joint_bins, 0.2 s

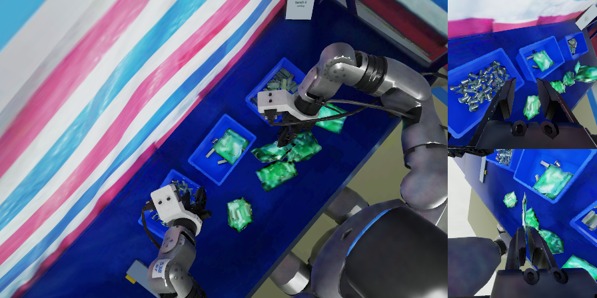R joints -63 -55 32 8 101 88 6, 235 -78 136, -12 63 -77, 52 -62 -59, 5. L joints -41 58 -9 -2 -97 77 16, 294 127 106, 37 -55 -75, -37 -82 43, 33. Camera 236 95 890, 10 -10 -99, -72 -70 0

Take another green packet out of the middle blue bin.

145 93 137 100 124 102 157 0 128 128 128 128 128 128 128 98
